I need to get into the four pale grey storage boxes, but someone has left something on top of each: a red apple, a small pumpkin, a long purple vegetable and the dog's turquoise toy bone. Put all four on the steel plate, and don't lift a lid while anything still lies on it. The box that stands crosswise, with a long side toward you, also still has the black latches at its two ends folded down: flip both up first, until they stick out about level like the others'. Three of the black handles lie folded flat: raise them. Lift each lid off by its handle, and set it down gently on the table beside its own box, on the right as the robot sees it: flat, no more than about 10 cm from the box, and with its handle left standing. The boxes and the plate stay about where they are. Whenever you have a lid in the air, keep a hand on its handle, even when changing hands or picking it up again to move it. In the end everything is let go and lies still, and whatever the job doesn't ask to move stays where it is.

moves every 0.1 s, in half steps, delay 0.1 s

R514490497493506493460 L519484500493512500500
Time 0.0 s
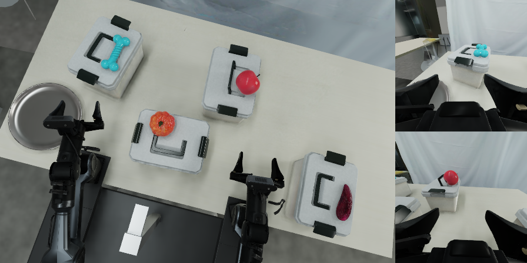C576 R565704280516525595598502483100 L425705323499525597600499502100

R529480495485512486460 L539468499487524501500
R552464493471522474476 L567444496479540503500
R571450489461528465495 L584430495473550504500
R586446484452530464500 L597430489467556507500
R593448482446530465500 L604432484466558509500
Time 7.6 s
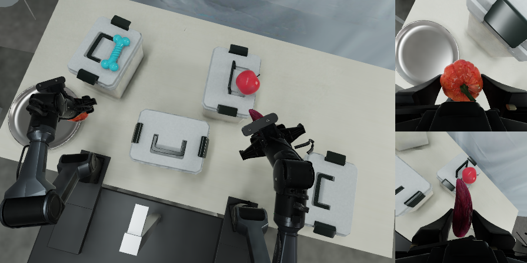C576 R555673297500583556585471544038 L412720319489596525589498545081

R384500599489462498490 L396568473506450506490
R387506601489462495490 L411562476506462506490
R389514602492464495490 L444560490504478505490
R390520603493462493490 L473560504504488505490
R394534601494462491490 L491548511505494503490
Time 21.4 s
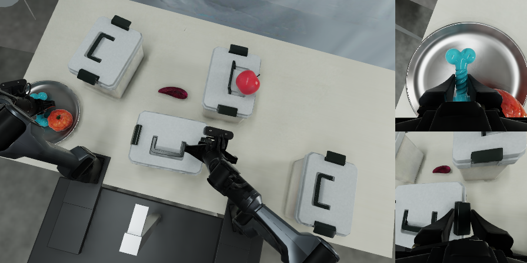C576 R523709289491587549596521480034 L374743329495596526597498523025

hold
hold
hold
R500500500500500500514 L499500502500502500514
R500500500500500500514 L499500502500502500514
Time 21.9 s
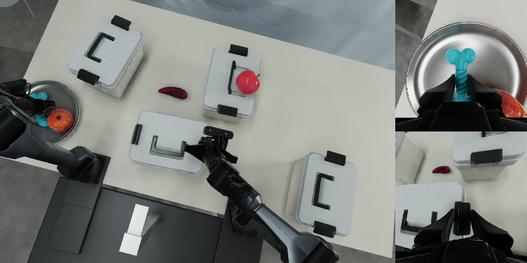C576 R524709289491587549596521481036 L374743329496597526597498523027

R500500500500500500509 L499498502500502500510
R497498501 L493486507
R496498500 L493488507
R497498501 L494488506
R505476503500502500500 L492462502
R514456504499502497500 L489436498
R552450515497504491500 L505396492501514503500
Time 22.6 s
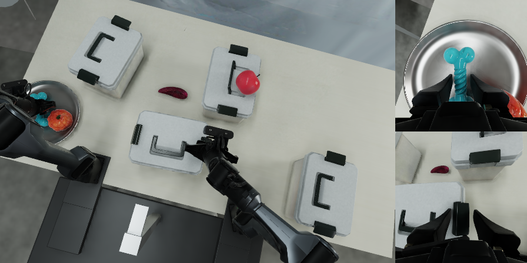C576 R525708289493587548596518480047 L374742329496597526597498523038

R589454524495504485500 L521370485499528502500
R621466523491504480500 L559362490497542501500
R637474520489502481500 L589368498494550501500
R646480506488500482500 L619388508495556504500
R646482495488498482500 L633404512499560509500
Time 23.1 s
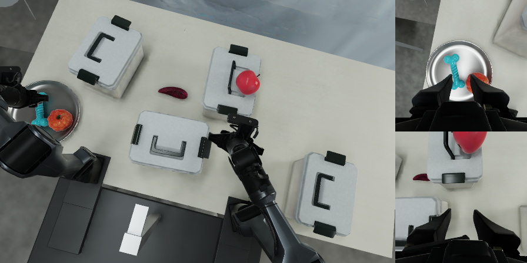C576 R550702294508591541596503473047 L386714329502596527600499495038

R643486481490496486475 L642422516507562512523
R641488470492496487475 L645434520514562516523
R637490458493494488487 L650448523515564514510
R632490447495494490500 L651462524512564510500
R626490434496494488500 L653478525503566507500
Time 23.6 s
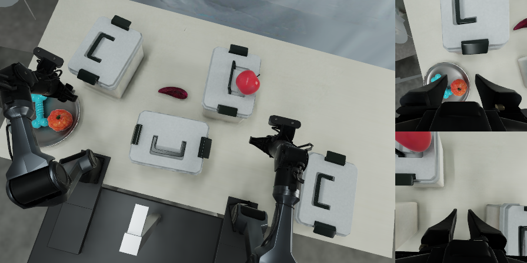C576 R582701287517593533596492473022 L418701334508594533586510449060

R622492426497494486500 L652484527498566506500
R613496414498496484500 L652496529495566508500
R607498405499498483500 L652510529492566509500
R591504399499498483500 L650522530490566512500
R578510398498498482500 L649530532491564513500
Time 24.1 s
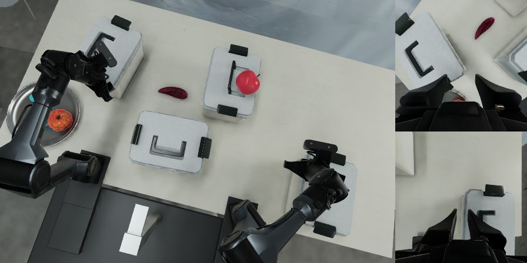C576 R606701267527592529594481473022 L451700339519596522550510414060

R554522420498498484500 L647540533492564516500
R536528445500500488500 L646548532495562516500
R519522474502500494500 L642558535495558516500
R510510492 L639564532497554515500
R506502502 L628574530499548513500
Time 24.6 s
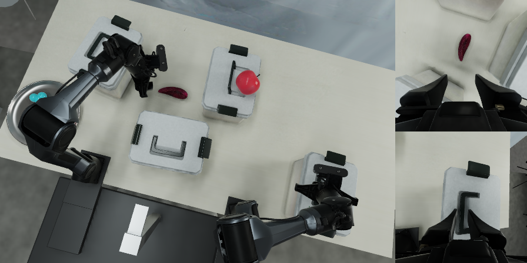C576 R614704255533590527593474475022 L482712345516598508508507401060

R504502505 L619580527499544513500
R502502504 L578576519497532512500
R502500504 L543570511495524511500
R502500504 L515542507497512508500
L506518506502506504500
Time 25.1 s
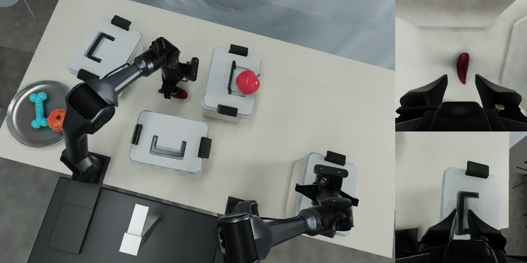C576 R614705255533590528593474474022 L497728347509600499485501401060

L503502509
L505498508
L503498507
L504498505
L502498504
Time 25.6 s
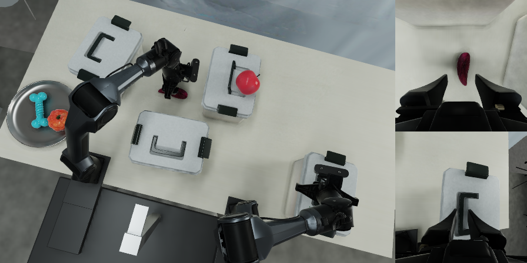C576 R614705255533590528593474474022 L497728348509600501485502401060

hold
hold
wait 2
L494534494496502502500
L488568490492506505500
L489594488491506506500
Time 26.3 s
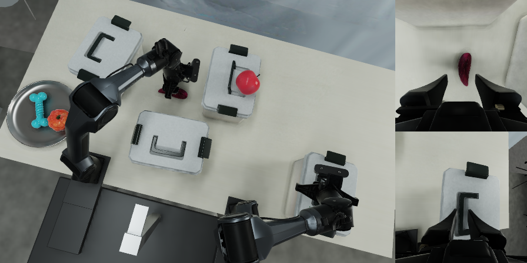C576 R614705255533590528593474474022 L497731349508600501483503401060

L490604489490506508500
L495582492492504505500
L499558494
L499530494497500501463
L499514494498498499463
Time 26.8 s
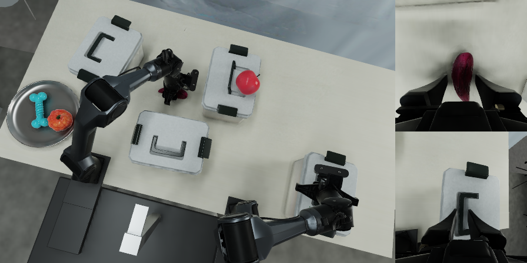C576 R614705255533590528593474474022 L496746348505600498480499402046

L497510491497498501478
L495510490496500502486
L495510490494500501487
L495510490494500501487
L495508490
L495508490
L497508491
L495508492
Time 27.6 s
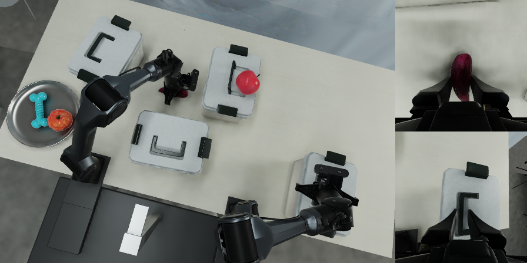C576 R614705255533590528593474474022 L496746348506600498480500402037

L497508493
L497506493
L497506493
L499506494
L499506494
L499506494
L498506496
L499506494
L499506494
L498506496
L498506496
L499478494499496502490
L500452496499494502490
L492404495501482498490
L487356501506470494490
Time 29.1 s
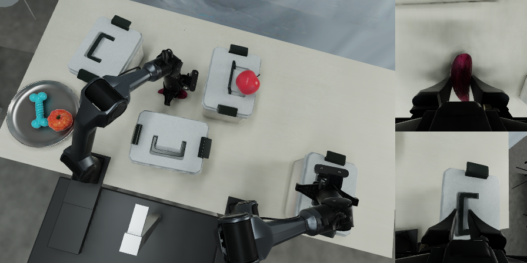C576 R614705255533590528593474474022 L494744345503600494483494402037

L470322509520458484490
L449314510527452477490
L414334504529446478490
L390354498526444479490
L370378492524442482490
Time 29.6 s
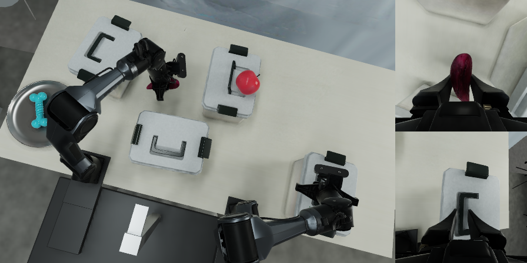C576 R614705255533590528593474474022 L484714343514599507515505401037

L356394490524440485490
L348416488522438488490
L342432486521436490490
L338450486520434494490
L334462483518434498490
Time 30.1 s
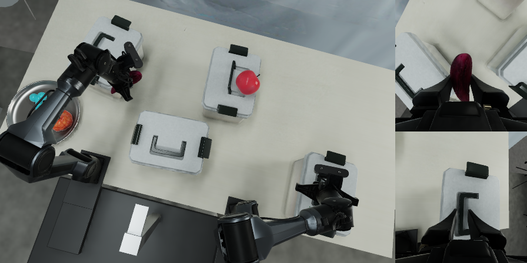C576 R614705255533590528593474474022 L457702339516597520552509415037

L334476481516434501490
L332484480512434503490
L333496478506434506490
L334504476500436507490
L337514476493438507490
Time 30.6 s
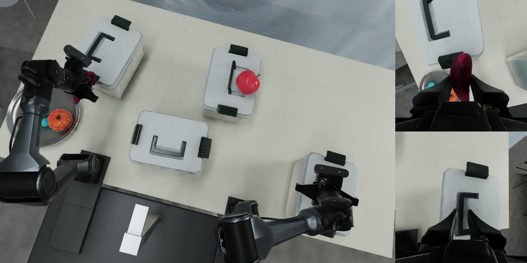C576 R614705255533590528593474474022 L424703334505596526586509450037

L338520474487440506490
L344534476481444500490
L347540475478446498490
L349544479482448495490
L350548482486448496490
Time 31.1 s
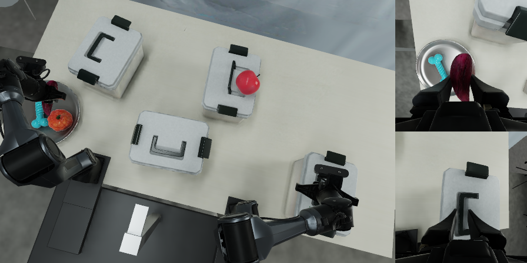C576 R614705255533590528593474474022 L394714328502599510600499490037

L350556482494452501490
L349562486500454507490
L360562488503462514490
L368560491505466515490
L405560496505478515490
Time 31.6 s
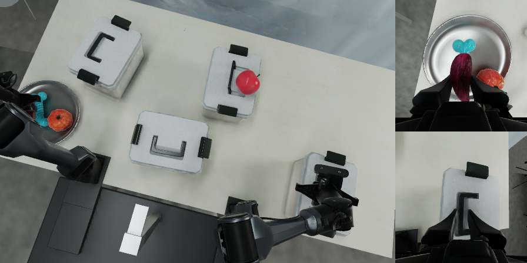C576 R614705255533590528593474474022 L368734323507600503596493526037

L437560502505486515490
L461544506505494515490
L471532505503498514490
L475514505502498511490
L474496507504500512490
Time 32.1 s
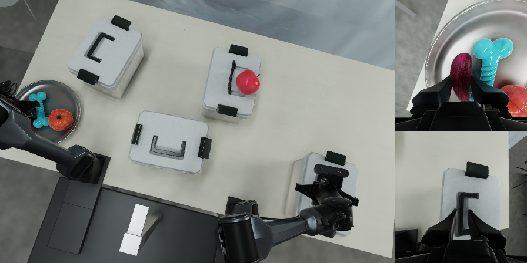C576 R614705255533590528593474474022 L364745322504600504595495532037

L474494507504500512490
L474494507502500511490
L475494505502500511490
L475494505502500511490
L475494505502502511490
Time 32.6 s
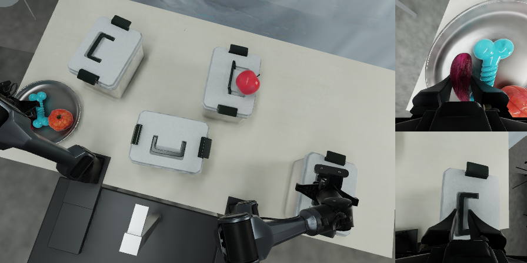C576 R614705255533590528593474474022 L363745322504600504594495532037

L475494505503502509490
L475494505503502509490
L475494505502502511490
L475494505502502511490
L475494505502500511490
L475494505502502511490
L475494505502502511514
L475494505503502509513
L475494505503502509508
L475494503502500511500
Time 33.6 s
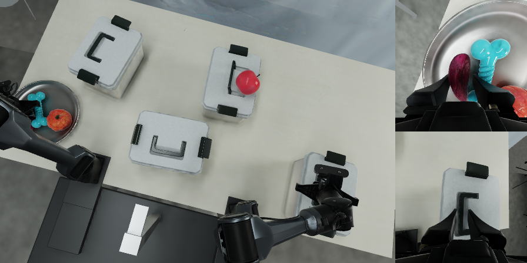C576 R614705255533590528593474474022 L363745322504600504595495532048

L478494505502500508500
L479494503502500508500
L480468501501502506500
L477440502
L497410505503506502500
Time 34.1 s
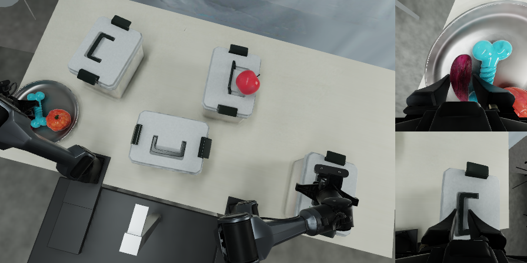C576 R614705255533590528593474474022 L361743323501600505595497532048

L523388508506510502500
L571384515509516501500
L608388525511522498500
L639400528513526494500
L655410526514526493500
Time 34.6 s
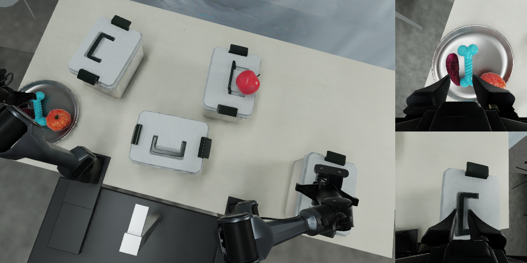C576 R614705255533590528593474474022 L373724326501599510598497520048

L660420522516528494540
L662424519518528495540
L664430515522530495537
L665432514527530496517
L664436511526532493506
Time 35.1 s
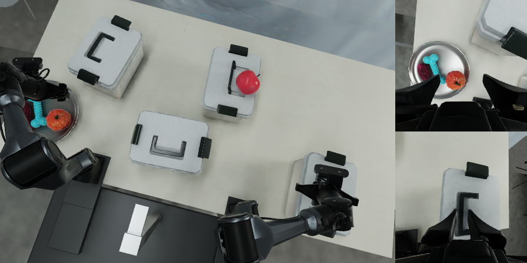C576 R614705255533590528593474474022 L406710331506597522600495496099

L665438509523532491500
L665442507516534489500
L665442502513534487500
L663440503512534489500
L663438503511534490500
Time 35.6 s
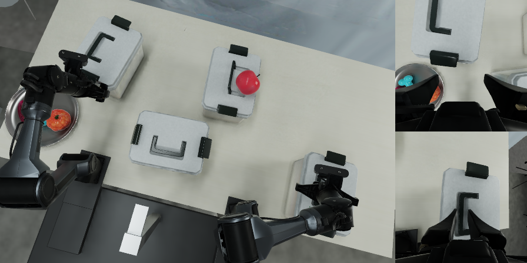C576 R614705255533590528593474474022 L441701333519594529595491469099

L660442503514534493500
L658448507519534493500
L658450507522534492500
L659448508523534491500
L660450506523534491500
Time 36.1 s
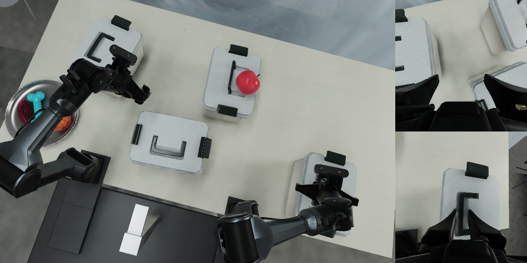C576 R614705255533590528593474474022 L475693333531590531582491444099

L662450507523532491500
L663452505521532490500
L663452505521532490500
L663456503520530491500
L664456501518530490500
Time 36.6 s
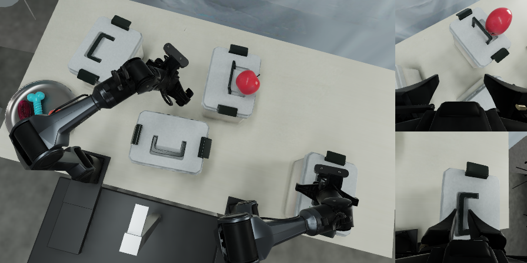C576 R614705255533590528593474474022 L510689334542585532566496425099

L662460500518528490500
L662464500517528492500
L652474501516524494500
L642484501513522494500
L600504507510516495500
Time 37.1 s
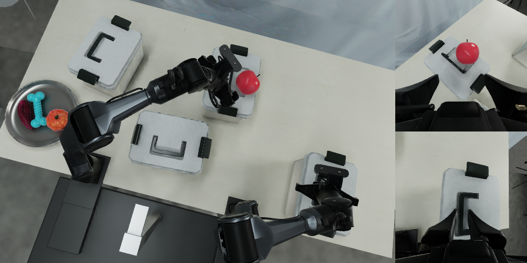C576 R614705255533590528593474474022 L545688335551580531551501414099

L563518512508512498500
L528504508507506497500
L514484504506504494500
L506466502504502493500
L503462499504502493500
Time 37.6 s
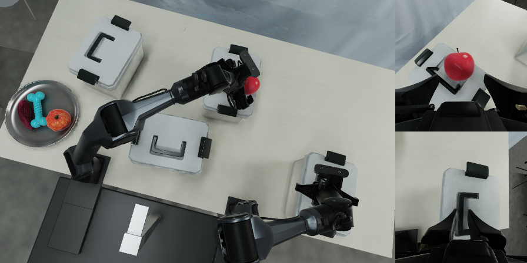C576 R614705255533590528593474474022 L553695336551580530546503411099

L501464498504500493500
L498470499
L498472499
L498474499
L498480499
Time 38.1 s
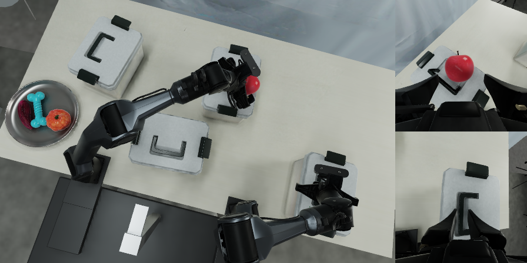C576 R614705255533590528593474474022 L553692336553579531546503411099

L497490501
hold
hold
hold
L500512512499510502500
L501522524499520502500
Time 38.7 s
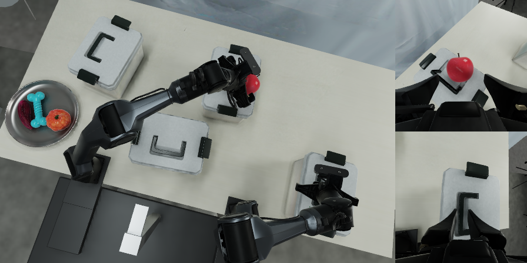C576 R614705255533590528593474474022 L553691337554578531545504411099

L510534528499538502500
L522548529497550501500
L538560515496544500500
L547568504496532500500
L542558498496516500500
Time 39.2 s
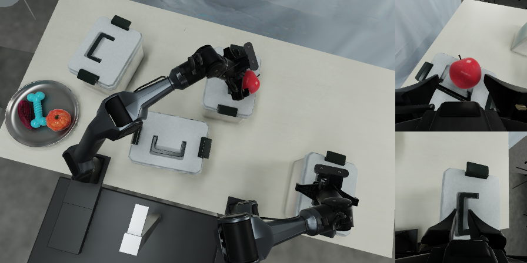C576 R614705255533590528593474474022 L556698342560578516520505402099

L534546496496508500500
L522526495
L515514495
L512508493497502498467
L509508494497502498468
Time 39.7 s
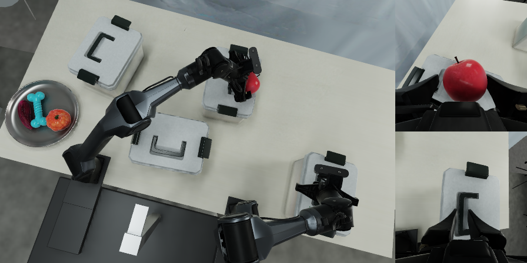C576 R614705255533590528593474474022 L559703343560579514518504402086

L507508493496502500482
L507510493496500500488
L506510494496500500488
L503508495497500501489
L503508495
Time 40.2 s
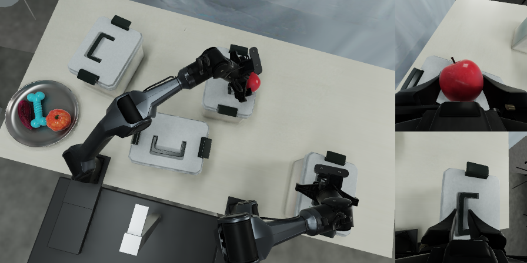C576 R614705255533590528593474474022 L560703342561578513517503402079

L502508497
L501506498
L501506498
L500506500
L498506499
L498506499
L500506500
L500506500
L498504499
L498504499
L500504500
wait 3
L507490497501500498490
L512478496500500496490
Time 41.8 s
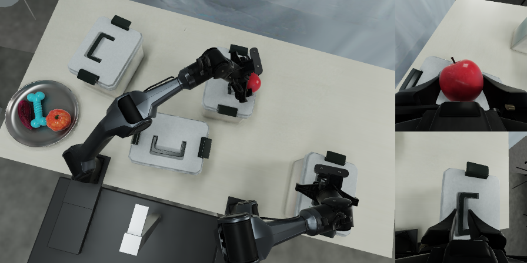C576 R614705255533590528593474474022 L561703342561578513517503402079

L510442492505494489490
L504408491506490483490
L460388500503482492490
L416372512500476500490
L368384520497470508490
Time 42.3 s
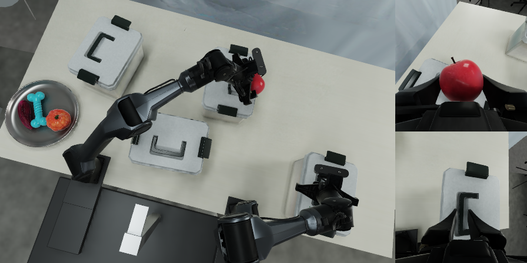C576 R614705255533590528593474474022 L559695338561578514524499403079

L337402531497464508490
L324424534498460506490
L322440532499458502490
L324448529501456498490
L327448528502454497490
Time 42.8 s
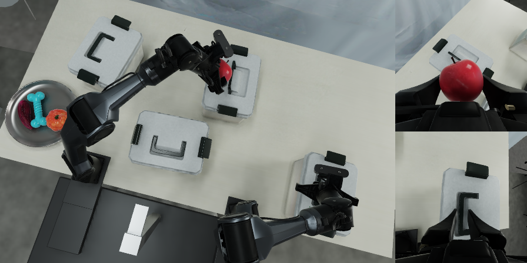C576 R614705255533590528593474474022 L525684341549584522548495413079

L328454527504452498490
L327458524504450498490
L325466520503448499490
L322472518502448501490
L321480515502448501490
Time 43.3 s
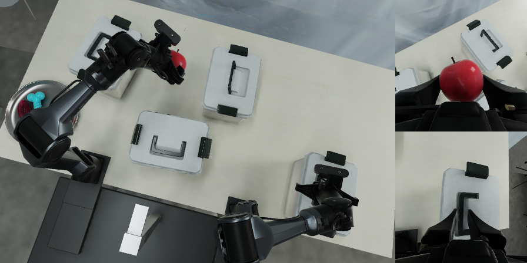C576 R614705255533590528593474474022 L494681345538586533573494432079

L320486510502448504490
L320492505503448502490
L321496504505448503490
L323502502505450503490
L322506499504450505490
